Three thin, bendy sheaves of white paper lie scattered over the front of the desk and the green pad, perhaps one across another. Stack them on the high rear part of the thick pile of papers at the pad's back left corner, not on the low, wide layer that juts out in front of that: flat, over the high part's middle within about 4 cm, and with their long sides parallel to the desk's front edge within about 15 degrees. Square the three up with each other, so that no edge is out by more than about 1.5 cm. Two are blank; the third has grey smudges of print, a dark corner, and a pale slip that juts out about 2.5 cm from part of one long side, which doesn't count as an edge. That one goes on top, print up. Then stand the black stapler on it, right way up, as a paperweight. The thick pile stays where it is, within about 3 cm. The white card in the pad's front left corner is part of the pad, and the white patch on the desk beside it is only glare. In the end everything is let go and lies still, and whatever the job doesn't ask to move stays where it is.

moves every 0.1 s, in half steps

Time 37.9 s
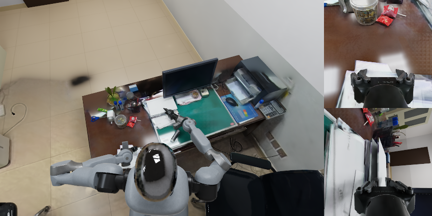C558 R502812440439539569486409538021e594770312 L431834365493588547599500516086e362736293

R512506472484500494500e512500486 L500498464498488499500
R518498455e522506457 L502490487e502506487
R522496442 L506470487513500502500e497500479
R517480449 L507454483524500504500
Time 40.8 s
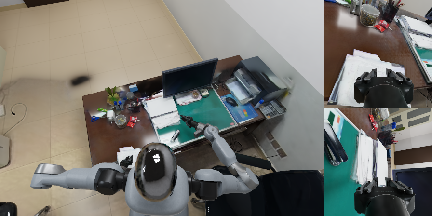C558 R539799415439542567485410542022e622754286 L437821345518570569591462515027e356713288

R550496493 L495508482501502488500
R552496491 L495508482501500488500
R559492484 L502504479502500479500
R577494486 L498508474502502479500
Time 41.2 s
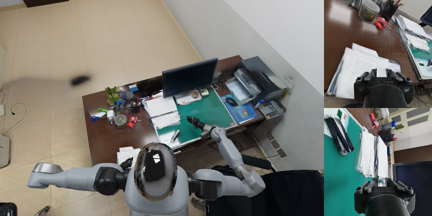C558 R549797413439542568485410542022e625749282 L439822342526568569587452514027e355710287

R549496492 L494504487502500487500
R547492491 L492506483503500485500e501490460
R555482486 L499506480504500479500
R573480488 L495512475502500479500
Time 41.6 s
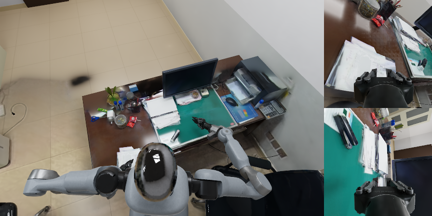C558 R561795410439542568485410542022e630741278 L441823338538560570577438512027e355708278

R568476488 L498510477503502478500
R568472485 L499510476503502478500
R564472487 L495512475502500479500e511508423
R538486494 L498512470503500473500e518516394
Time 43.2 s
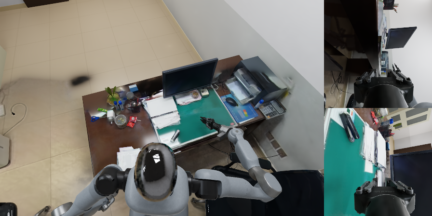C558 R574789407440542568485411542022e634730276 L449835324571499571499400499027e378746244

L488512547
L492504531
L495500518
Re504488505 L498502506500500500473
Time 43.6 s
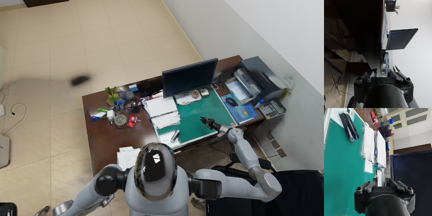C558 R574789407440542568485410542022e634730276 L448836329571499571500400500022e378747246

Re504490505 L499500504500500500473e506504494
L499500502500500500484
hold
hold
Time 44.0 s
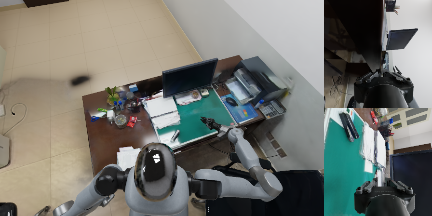C558 R575789407440542568485410542022e635729276 L447836329571499571499400499006e379748245

hold
hold
hold
L500484500
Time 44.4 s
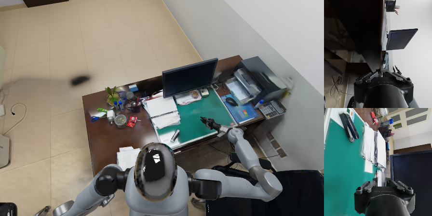C558 R574789407440542568485410542022e635729276 L447836329571499571499400499006e379748245

L500472500
L502466501
L502476504
L501480503
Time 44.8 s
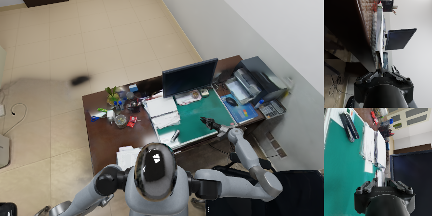C558 R574789407440542568485410542022e635729276 L447831329571500571500400500006e376743244

L501480503
L502480501
L502482501e501490488
L501484503e502492489
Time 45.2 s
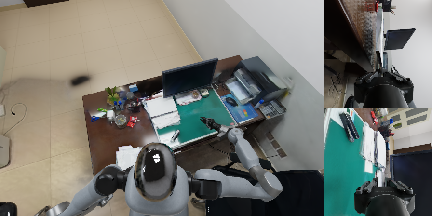C558 R575789407440542568485410542022e635729276 L447828329571500571500400500006e375741243

Re504488505 L501484503
Re504486505 L502484501
L502488501
L501492503
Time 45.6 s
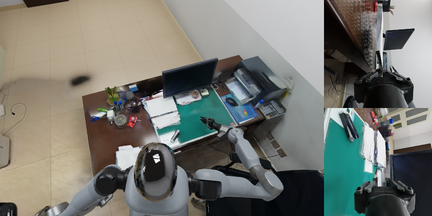C558 R575789407440542568485410542022e635727277 L447826329571500571500400500006e374739243

L501496503
hold
hold
hold
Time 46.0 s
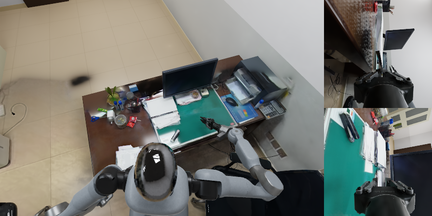C558 R574789407440542568485410542022e635727277 L447826329571500571500400500006e374739243

hold
hold
hold
L507462526
L516426552
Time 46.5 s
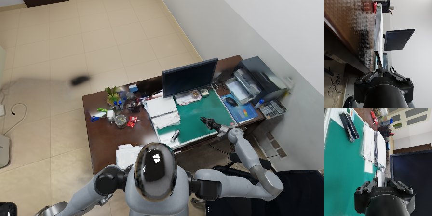C558 R575789407440542568485410542022e635727277 L448822332571501571501400501006e372736244

L526404565
L530406563
L528430562501498498496e491480503
L527452561e503502495
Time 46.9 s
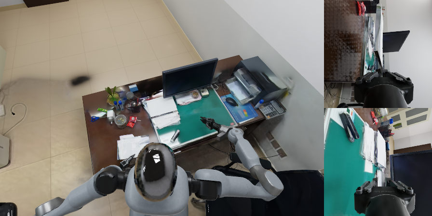C558 R575789407440542568485410542022e635727277 L452808344570500571501400500006e368729247

L524464557499496497496
L523470563
L524476564501496498496
L525478567501494498496
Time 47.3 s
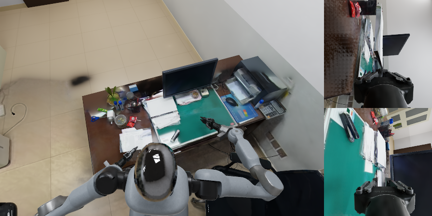C558 R575789407440542568485410542022e635727277 L456803357568501573500400501006e368732248

L518484541
L519486539499498497496
L522490553498496499496
L527478564501494498496e521544504
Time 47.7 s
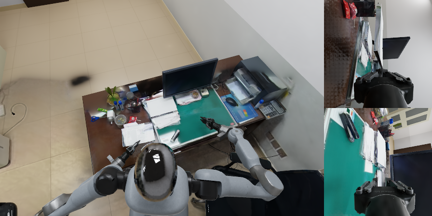C558 R575789407440542568485410542022e635727277 L460800370565501576500400501006e371739250

L518486538e516528498
L526486534499498497496
L538492547498496499496
L547484553
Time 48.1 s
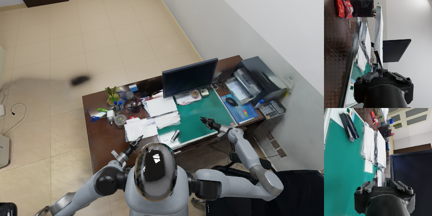C558 R575789407440542568485410542022e635727277 L466798379563501578499400502006e375748251

L555488544498498499496
L560492540498496499496e545560508
L566490534e552564508
L540494522
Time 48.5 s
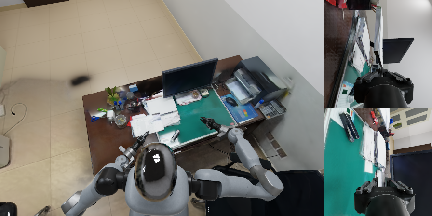C558 R575789407440542568485410542022e635727277 L477797387561501579499400503006e384759254

L539496524500498500496
L554500531500496500496
L566494534499496497496
L540500522
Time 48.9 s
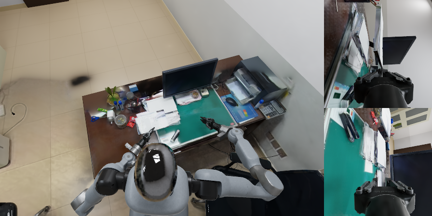C558 R575789407440542568485410542022e635727277 L486796393559502581499400503006e391767257

L540498522
L553502533499498502496
L565496536498496499496
L542498521e544530513
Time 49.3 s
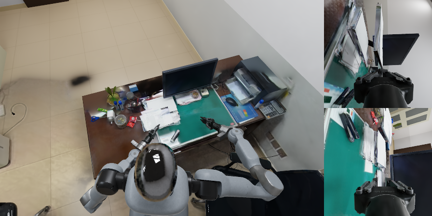C558 R575789407440542568485410542022e635727277 L497795399557502582498400504006e400775263

L540500522e543528514
L550502533500498500496
L563496539
L543502522
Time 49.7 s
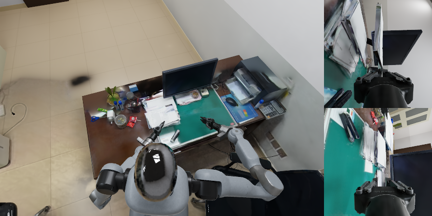C558 R575789407440542568485410542022e635727277 L506795406556502583498400503006e410781268

L538502526499498502496
L549506538
L557498541
L533520548498500499496
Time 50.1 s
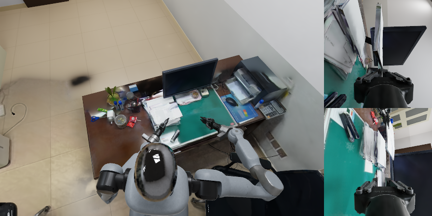C558 R575789407440542568485410542022e635727277 L514794413555502583498400504006e417785274

L517536557497502498496
L507532540e499502548
L492534540497500501496e490498544
L490544544496502499496
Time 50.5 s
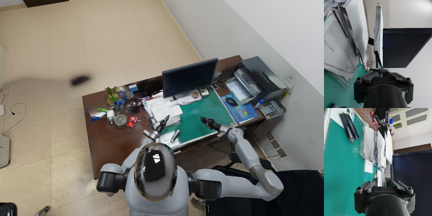C558 R575789407440542568485410542022e635727277 L516801423556503583496400506006e419786285

L484544545
L481540550497498501496
L482538555496500499496
L483530547e494494544
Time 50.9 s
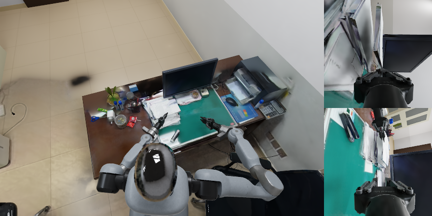C558 R575789407440542568485410542022e635727277 L513808432556505582496400508006e421786291

L478524550496498499496e493492546
L481524557
L488516540497500501496
L489518531489500498496
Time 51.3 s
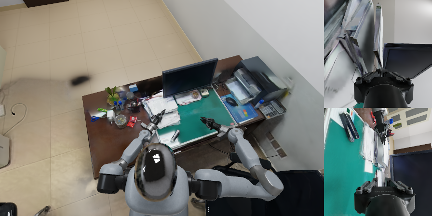C558 R575789407440542568485410542022e635727277 L508812442555506583496401510006e420784300

L493524529484502494496
L491508525492500497496
L496506509e495496511
L504506498484500494518
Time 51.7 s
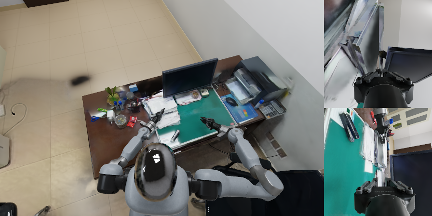C558 R575789407440542568485410542022e635727277 L507814446556511582493402517006e421784303

L504506498473500489518
L504506493470500487513
L505516489469502489500
L513512473483502493500e490498493
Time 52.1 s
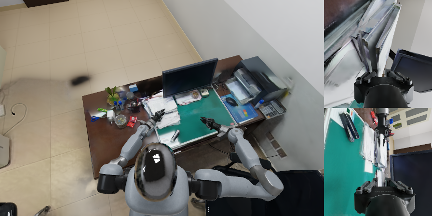C558 R575789407440542568485410542022e635727277 L508818443557525578485409540022e421784302

L516502462e485500483
L524492446
L523480448
L517480468
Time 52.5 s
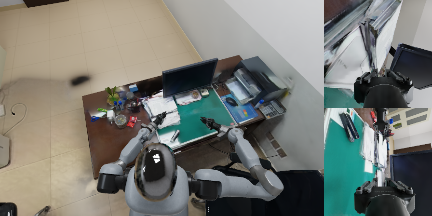C558 R575789407440542568485410542022e635727277 L511816435557525578484410540022e418784297

L518462462
L521440447
L522450460
L513480484
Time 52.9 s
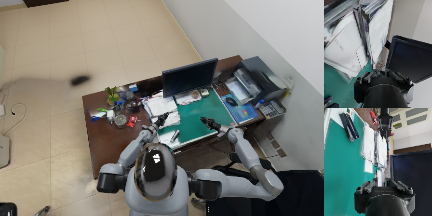C558 R575789407440542568485410542022e635727277 L514807428558524578484410540022e417784294

L501504496
L502506497
L502504497
hold
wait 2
